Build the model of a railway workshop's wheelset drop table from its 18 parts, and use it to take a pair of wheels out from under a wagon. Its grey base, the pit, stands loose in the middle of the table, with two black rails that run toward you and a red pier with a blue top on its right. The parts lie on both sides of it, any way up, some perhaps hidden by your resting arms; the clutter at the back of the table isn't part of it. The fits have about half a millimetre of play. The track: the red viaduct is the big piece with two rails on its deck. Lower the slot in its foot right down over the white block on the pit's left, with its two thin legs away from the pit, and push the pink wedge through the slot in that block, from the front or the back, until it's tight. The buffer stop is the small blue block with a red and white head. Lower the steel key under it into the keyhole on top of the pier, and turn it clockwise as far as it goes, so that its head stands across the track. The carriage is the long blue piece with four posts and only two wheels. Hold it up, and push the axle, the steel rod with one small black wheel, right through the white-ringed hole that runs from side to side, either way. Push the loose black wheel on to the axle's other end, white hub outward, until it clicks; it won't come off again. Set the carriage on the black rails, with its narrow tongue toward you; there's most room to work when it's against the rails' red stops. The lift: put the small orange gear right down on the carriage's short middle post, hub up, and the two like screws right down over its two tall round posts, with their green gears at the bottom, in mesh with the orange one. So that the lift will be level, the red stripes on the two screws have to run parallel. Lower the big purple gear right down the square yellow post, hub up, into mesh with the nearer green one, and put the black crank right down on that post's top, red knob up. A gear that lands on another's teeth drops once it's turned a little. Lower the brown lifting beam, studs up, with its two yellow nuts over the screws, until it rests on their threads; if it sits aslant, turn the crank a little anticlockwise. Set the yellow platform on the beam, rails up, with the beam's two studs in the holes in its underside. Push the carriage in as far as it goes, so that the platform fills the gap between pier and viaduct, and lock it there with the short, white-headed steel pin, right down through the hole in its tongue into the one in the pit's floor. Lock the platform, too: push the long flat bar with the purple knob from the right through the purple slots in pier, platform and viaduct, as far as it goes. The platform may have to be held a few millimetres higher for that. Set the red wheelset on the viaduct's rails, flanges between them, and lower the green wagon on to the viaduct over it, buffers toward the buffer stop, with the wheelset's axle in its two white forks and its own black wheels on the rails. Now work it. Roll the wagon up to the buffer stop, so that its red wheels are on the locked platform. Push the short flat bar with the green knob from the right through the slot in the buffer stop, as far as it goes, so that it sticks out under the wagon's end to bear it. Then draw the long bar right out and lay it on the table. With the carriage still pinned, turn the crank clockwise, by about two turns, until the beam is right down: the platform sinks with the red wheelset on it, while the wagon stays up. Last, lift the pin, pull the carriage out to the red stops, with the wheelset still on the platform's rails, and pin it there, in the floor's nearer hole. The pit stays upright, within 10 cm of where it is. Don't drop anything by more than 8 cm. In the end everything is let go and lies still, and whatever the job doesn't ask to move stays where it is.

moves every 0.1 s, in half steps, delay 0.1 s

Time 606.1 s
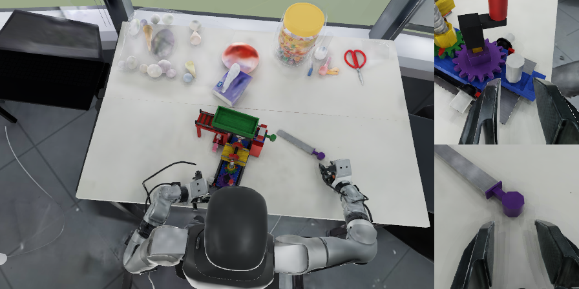C566 R601741335485553584598497519036e592687264 L506735305585549519520502402027e448717258

L496488500
L500490500
L500492500
L500492500
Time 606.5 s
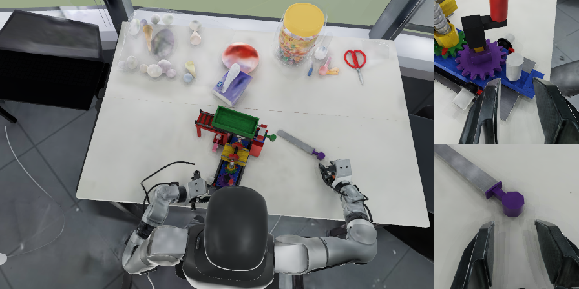C566 R601741335485553584598497519036e592687264 L505734305586548519520502402027e448716257

L500492500
L500494500
hold
hold
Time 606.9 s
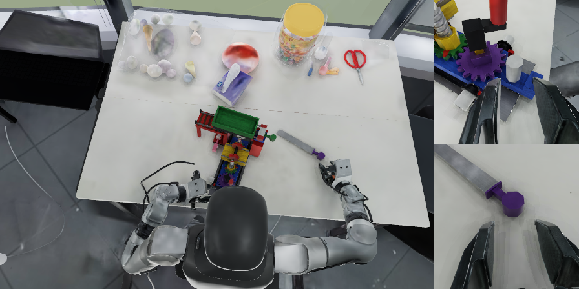C566 R601741335485553584598497519036e592687264 L505733305586548519520503402027e447716257

hold
hold
L485488515500494500540
L473476533502486498540
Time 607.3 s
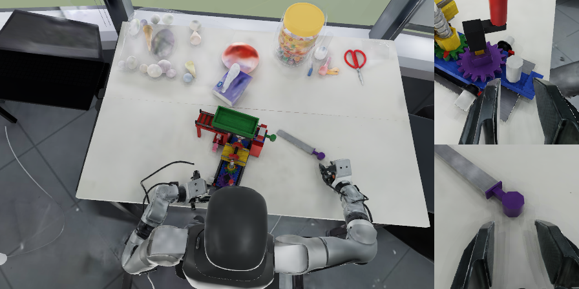C566 R601741335485553584598497519036e592687264 L505733305586547519520503402034e447716258

L453458557501476494540
L438444572503470492526
L429438581503466492513
L423440583501464492500
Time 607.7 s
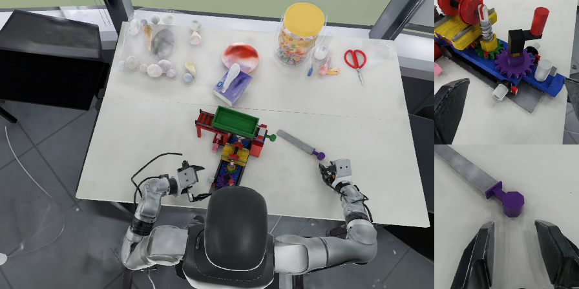C566 R601741335485553584598497519036e592687264 L497726315584544531533504406083e446716261

L423440583499464490500
L423440581499464490500
L423440581501462490500
L421440582501462490500
